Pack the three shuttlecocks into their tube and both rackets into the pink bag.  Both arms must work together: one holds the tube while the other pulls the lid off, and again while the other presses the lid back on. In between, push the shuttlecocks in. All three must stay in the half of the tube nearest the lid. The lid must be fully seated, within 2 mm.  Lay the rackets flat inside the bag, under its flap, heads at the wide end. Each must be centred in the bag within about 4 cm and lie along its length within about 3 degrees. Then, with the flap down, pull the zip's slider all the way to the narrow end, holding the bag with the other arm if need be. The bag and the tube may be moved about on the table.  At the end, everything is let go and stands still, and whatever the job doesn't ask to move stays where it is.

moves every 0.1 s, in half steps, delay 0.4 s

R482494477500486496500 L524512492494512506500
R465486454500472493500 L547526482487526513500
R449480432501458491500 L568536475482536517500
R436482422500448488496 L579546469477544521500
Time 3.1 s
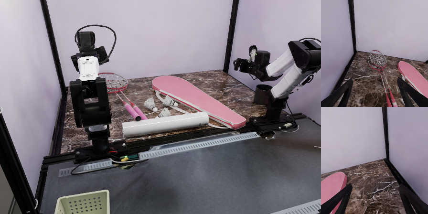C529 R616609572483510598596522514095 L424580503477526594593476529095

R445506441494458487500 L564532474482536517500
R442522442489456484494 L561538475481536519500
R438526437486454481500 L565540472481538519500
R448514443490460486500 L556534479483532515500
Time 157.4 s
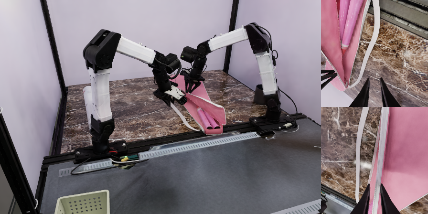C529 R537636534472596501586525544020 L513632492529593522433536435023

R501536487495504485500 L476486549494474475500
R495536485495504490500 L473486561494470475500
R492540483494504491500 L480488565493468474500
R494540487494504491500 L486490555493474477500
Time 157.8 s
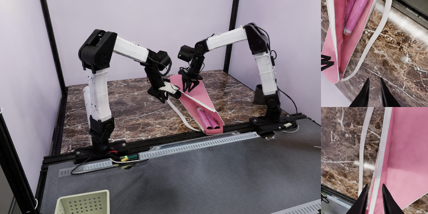C529 R535635532474596502587523543029 L506631499532592523447537424023

R484534485492502497500 L483490575493470474500
R476526485492502502500 L490486586494468472500
R477520488492502505500 L498480582497474475500
R476502485491500511500 L493478590497468475500
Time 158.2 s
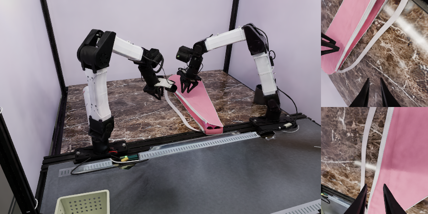C529 R533636531474597502588523542031 L500630506536590525463538415023

R480486483492496516500 L492478592497468472500
R486484484493496515500 L494480581497472475500
R501486484505488518500 L490482591496468473500
R513494482515482517500 L489484592495466471500
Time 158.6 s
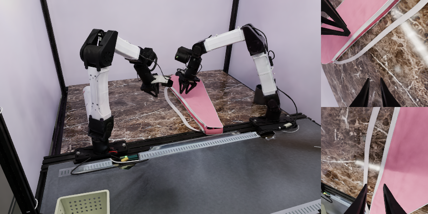C529 R530636529472596500587526542031 L496631515538589526480536409023

R519506481516482512500 L495482582497472475500
R514508485522476514495 L494486588496466473500
R512510489530472517495 L498488593495464471500
R520516487534470517492 L505492608494458468500
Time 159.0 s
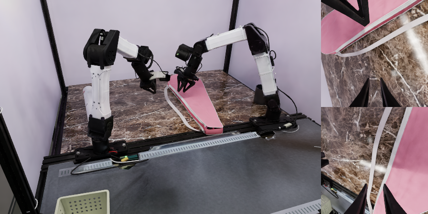C529 R527633528464593498584533543031 L494630524540587529495534406023

R520510487539468520500 L505500615494454465500
R514504490542466524493 L515506614493452467500
R511502493543466525500 L525508610494452465500
R510504495543466525493 L535510610494450465500
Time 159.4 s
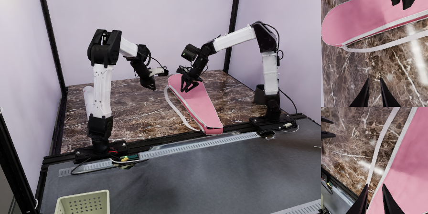C529 R531632525456590502575536555027 L493631536543584533515529405023

R509504494542468524500 L540512606495450466500
R504504498533476519500 L535504584498462473500
R502504497531476518500 L537506583500462474500
R504504498531476518500 L541504581501464477500
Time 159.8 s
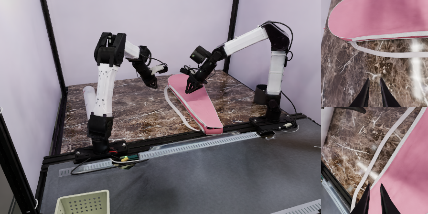C529 R535631521445583509562533572019 L494635550544582537539519410023

R509510494529478514500 L540502580504468479500
R510510492527478513493 L535506572503470481500
R506506494526480514493 L527506562504472483500
R507510493523482512500 L524498563505474484500
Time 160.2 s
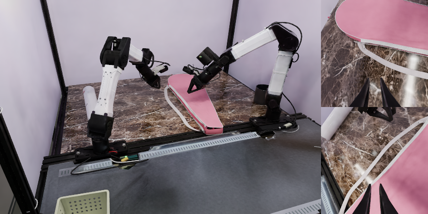C529 R537630520436575513549527583015 L498640560545579541558509419023

R507512493520482510500 L522496559506478487500
R503510492514486509500 L517492548506484490500
R506510490517484511500 L511488538507490493500
R512512489520482513500 L506488528508494495500
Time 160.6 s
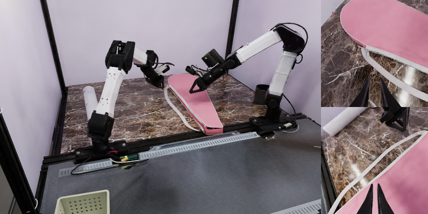C529 R539630520429569516539519590007 L503643567544578545569502428023

R516512486523478512500 L506486525509496496500
R515508488524478515493 L505488522509498496500
R511504490525476516493 L505490522509498496500
R512506489525478516500 L506490520508500498500
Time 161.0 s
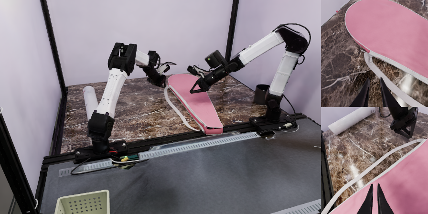C529 R540629519425564516532514594007 L505644571543577547574499433023

R508508495519484512500 L504492517508500498500
R504508500512490507500 L502494511
R502508504507496504500 L501496503
R506512506
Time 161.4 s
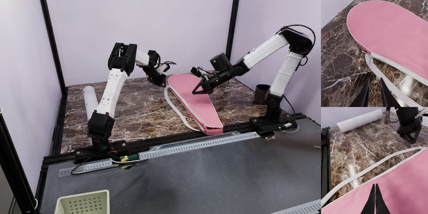C529 R542629516419558514521506598000 L505644572544576548575499434023

R507516504
R510518504 L498504496
R508518503 L498504496
R506514502 L498504496
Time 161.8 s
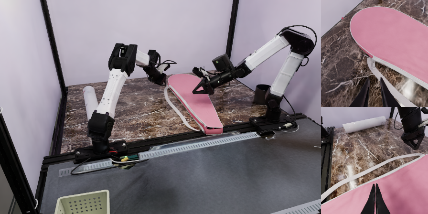C529 R541628515416553513516500599000 L506642574544574551575500434023

R502508501 L498504496
R500508500 L498504496
R500508500 L498504496
R501510498 L498504496
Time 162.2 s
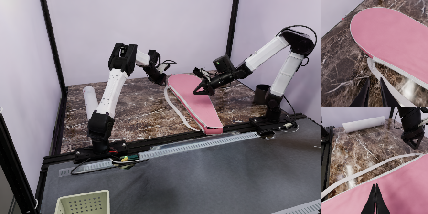C529 R542629516416553514516500599000 L506642574544574551575500434023

R503508499 L498504496
R503504499 L498504496
L498504496
L498504496
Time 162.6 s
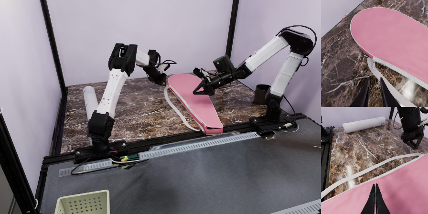C529 R542629516416552514516499599000 L506642574544574551575500434023

hold
hold
hold
hold
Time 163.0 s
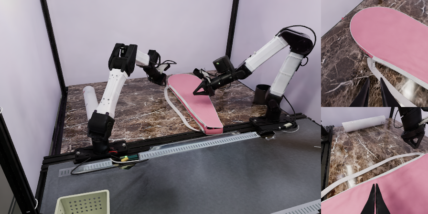C529 R542630516416553514516500599000 L506643574544574551575500434023

hold
R500522500 L509514513
R500542500 L516530527
R499560502 L524538534
R496556502 L525542535
R490532505504498509500 L524530525
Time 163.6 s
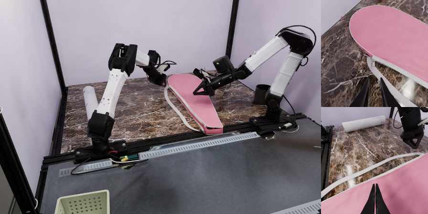C529 R542630516416553514516500599000 L506643574544574551575500434023

R484512506504498512500 L523514519
R484502506506498513500 L523502519
R485502505505498510500 L520502517
R489504502504498509500 L516506515
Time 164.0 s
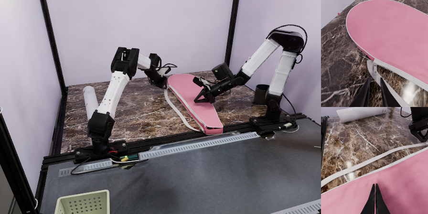C529 R544642515419558512516501599000 L507650577544575550575500434023

R491502504505498508500 L513510513
R492504502503498507500 L511506509
R493508503 L510502506
R496514502 L510498506
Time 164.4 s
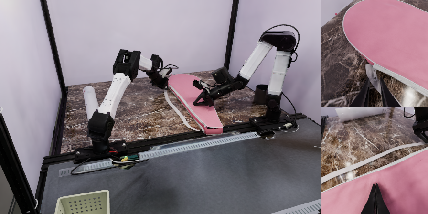C529 R544645515418556512516501599000 L509651579544574551575501434024

R497512501 L510496506
R501512498 L510496506
R504510498 L510498506
R504510498 L506502502498496499476
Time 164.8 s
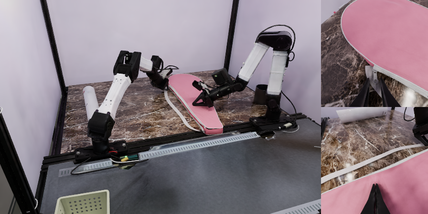C529 R542646516416553512515501599000 L510652580544574550575500434023

R504510498 L502504501498496499476
R504510498 L498504499497498501487
R506510499 L498504499498498499493
R504510498 L498504499498498499493
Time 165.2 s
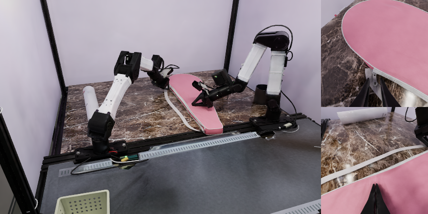C529 R542646516415552512515500599000 L511651581544574551575501434018

R504510498 L498504499498498499493
R504508498 L498504499
R506508499 L498504499
R506508499 L498504499
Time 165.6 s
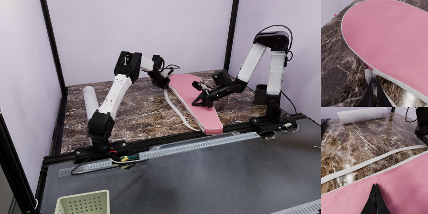C529 R542646516415552512515500599000 L511651581544574551575501434007

R506508499 L498504499
R504508498 L498504499
R504508498 L498504499
R506508499 L498504499
R506508499 L498504499
R506508499
R504508498
R504508498 L498504499
R504508498
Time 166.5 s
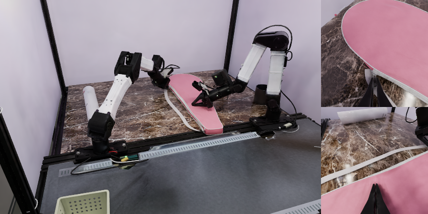C529 R542646516415551513515500599000 L511651581544574551576500434007

R504508498
R504506498 L508504469
R504506498 L516504441
R504506498 L516504437
R504506498 L523504420495502504493
R503504499 L523504415497502505493
R503504499 L521504419497502505493
R503504499 L526504410494504506493
R503504499 L525504409494504506493
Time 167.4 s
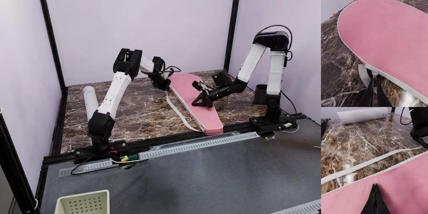C529 R542646516415551513514500599000 L513652575545572553576499435007

R503504499 L522504417495502504493
R503504499 L525504409495502504493
R503504499 L525504405495504504493
R503504499 L522504412495504504493
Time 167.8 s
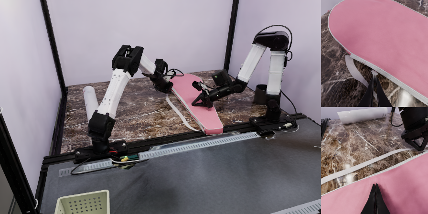C529 R542646516415551513514500599000 L516652565545572553576500436007

R503504499 L524504406494504506493
R503504499 L525504405494504506493
R501504498 L523504411495504504493
R501504498 L525504405495504504493
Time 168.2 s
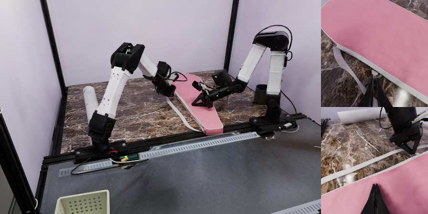C529 R542646516415551513514500599000 L518652555545572553577500436007

L524504402495504504493
L522504412495504504493
R501504498 L524504406495504504493
L525504405495504504493
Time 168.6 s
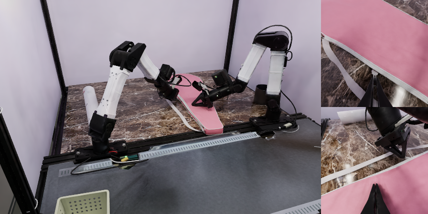C529 R542646516415552513515500599000 L522652543544572553577500436007

L522504410495504504493
L524504406495504504493
L524504402495504504493
L521504411496504502493
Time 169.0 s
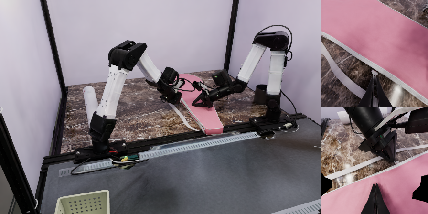C529 R542646516415552513515500599000 L525652532544572553577500436007

L522504405496504502493
R501504498 L523504403496506502493
L521504414496506502493
L523504408495506504493
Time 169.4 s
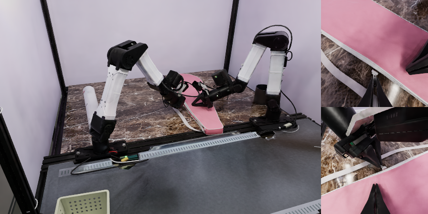C529 R542646516415552513515500599000 L529652520543573553577501436007

L523504403495506504493
L521504411495506504493
L522504405494506501493
L523504403494506501493
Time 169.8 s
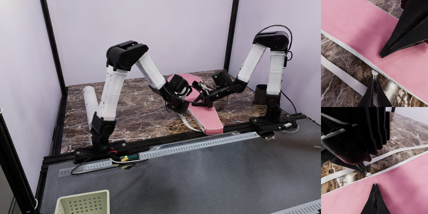C529 R542646516415552513515500599000 L532652508543573553577501436007

L521504411494506501493
L522504405493506503493
L523504403493506503493
L521502411493506503493
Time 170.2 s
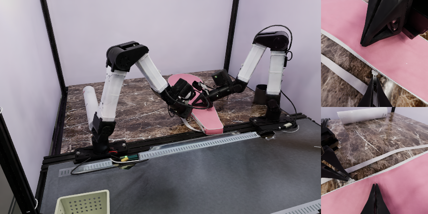C529 R542646516415552513515500599000 L535652497543573554577501437007

R501504498 L521504407493506503493
R501504498 L522504402493508503493
R501504498 L518504412493508503493
L517502414495508504493
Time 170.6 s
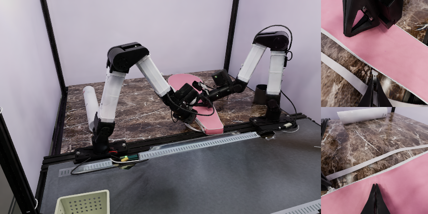C529 R542646516415551513515500599000 L539652486543573554578501437007

L518502416495506504493
R501504498 L516502423494506506493
R503504499 L516502427494506506493
R502504501 L511502453494504506493
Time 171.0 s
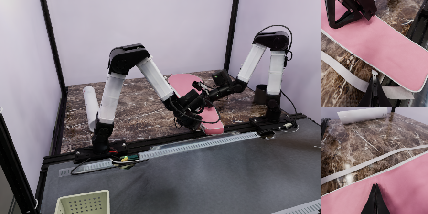C529 R542646516415551512514500599000 L542652474544572554578500437007

R503504502 L508502469495504504493
R503504502 L507502471495506504493
R502502504 L505502473495506504493
R502500501 L505502473495508504515
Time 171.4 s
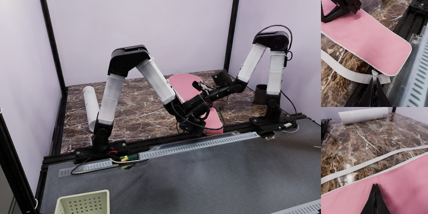C529 R542646516415551511514500599000 L544652465544572553577500436007

R502496501 L507502471495508504515
R502492501 L505502473495508504513
R502488504 L508496491501506503500
R503482502 L503474488
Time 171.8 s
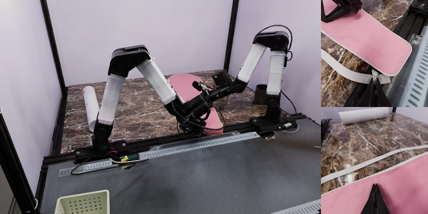C529 R542646515415551511513500599000 L544652465543572554578500437008

R503476502 L489456484
R515454498 L476430475
R528434497 L467404467
R537414495502500508500 L469390482505498496500
